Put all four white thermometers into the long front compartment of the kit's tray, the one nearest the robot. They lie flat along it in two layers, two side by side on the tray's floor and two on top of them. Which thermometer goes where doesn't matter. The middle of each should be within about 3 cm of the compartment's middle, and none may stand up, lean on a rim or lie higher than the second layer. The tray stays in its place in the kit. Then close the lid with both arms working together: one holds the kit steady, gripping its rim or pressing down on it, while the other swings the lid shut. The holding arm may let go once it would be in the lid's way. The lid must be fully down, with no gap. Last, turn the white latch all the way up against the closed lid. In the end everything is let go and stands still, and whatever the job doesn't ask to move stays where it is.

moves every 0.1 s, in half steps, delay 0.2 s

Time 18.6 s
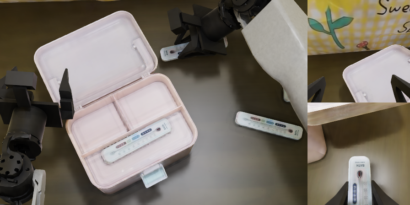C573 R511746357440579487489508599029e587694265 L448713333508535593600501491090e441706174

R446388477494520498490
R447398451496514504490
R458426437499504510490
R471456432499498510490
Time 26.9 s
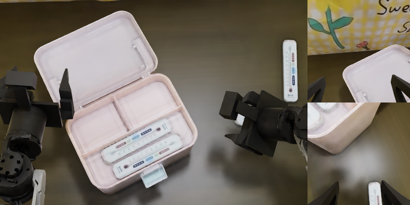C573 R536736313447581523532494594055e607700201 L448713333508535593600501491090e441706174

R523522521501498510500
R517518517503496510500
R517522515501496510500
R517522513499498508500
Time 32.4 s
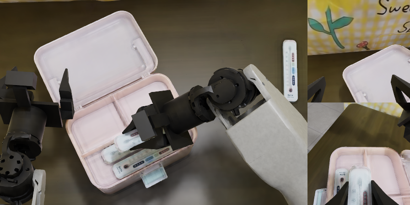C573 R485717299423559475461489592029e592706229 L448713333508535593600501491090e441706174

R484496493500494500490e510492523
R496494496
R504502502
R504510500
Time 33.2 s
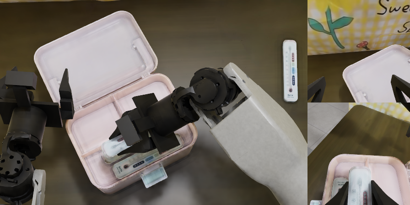C573 R480719298425559470456489589029e590706233 L448713333508535593600501491090e441706174

R504500494
R504494502
R504494500
R502496498
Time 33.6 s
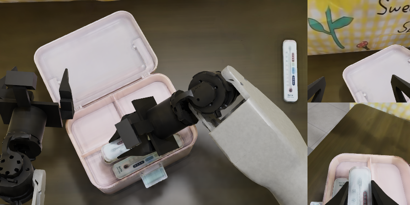C573 R480720297425559470456490589029e592706233 L448713333508535593600501491090e441706174

hold
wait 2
R504512500
R504524502
R504528500
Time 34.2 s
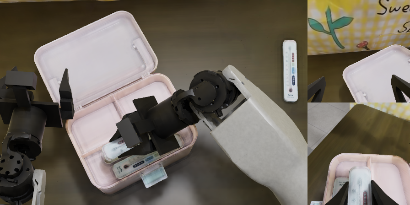C573 R481720297425559470456490589029e592705233 L448713333508535593600501491090e441706174

R502528500
R498524498
R496520502
R493512509
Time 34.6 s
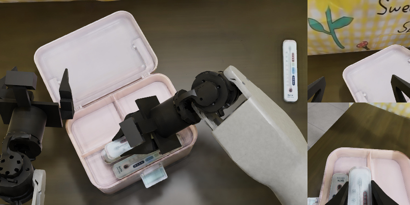C573 R481724298425559470456489589029e592706233 L448713333508535593600501491090e441706174

R491506515
R491502509
R492498503
R496498500500498502514
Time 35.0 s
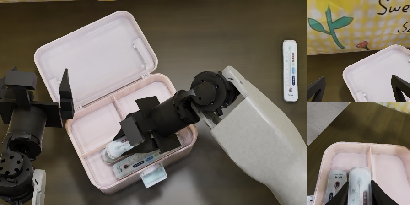C573 R481727300425559470456491590029e591706233 L448713333508535593600501491090e441706174

R496498498500498502513
R496498500500498500512
hold
hold
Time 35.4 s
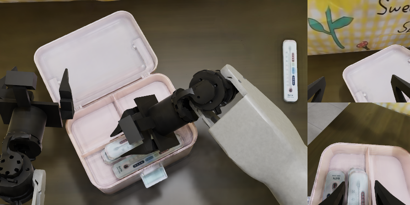C573 R481727300425559470456490589039e591706233 L448713333508535593600501491090e441706174

hold
hold
R503486512498516500500
R506470526494532498500
R514470537494538498515
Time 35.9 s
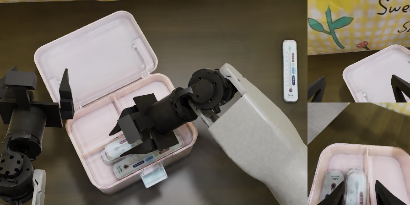C573 R480727301425559470457490590040e590706233 L448713333508535593600501491090e441706174

R518482535492536499515
R527492538492538499509
R535496540492538499500
R539500540492538499500
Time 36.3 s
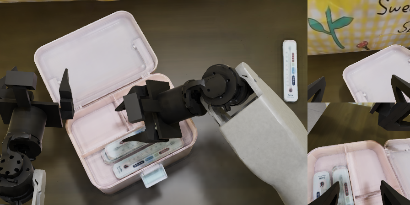C573 R484721309420559489482494598054e590707229 L448713333508535593600501491090e441706174

R541498537494536498500
R547504537494536498500
R553506537494538498500
R557510536494538498500
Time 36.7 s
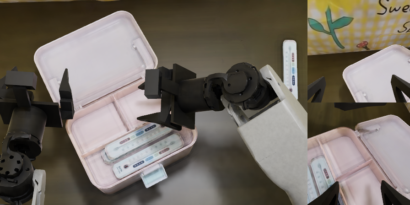C573 R493721320421560509509498600055e590708223 L448713333508535593600501491090e441706174

R556510530494536498500
R533508516496522498500
R535508516496520498500
R548510525496528498500
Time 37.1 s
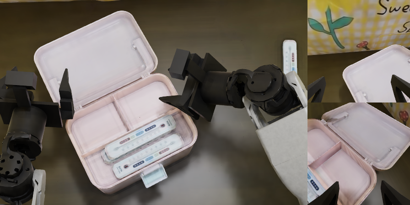C573 R505722328426562528535500594055e589709216 L448713333508535593600501491090e441706174

R548506527498526500500
R543514517496522500500
R547516521496526498500
R547514521496524498500
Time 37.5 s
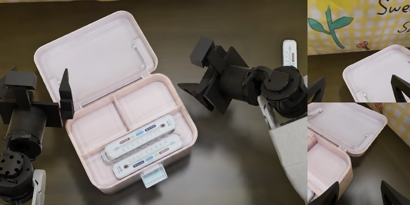C573 R514723334433563539551500586055e586710212 L448713333508535593600501491090e441706174

R549514521496524498500
R558518522498528498500
R549518519498526500500
R551522517496524498500
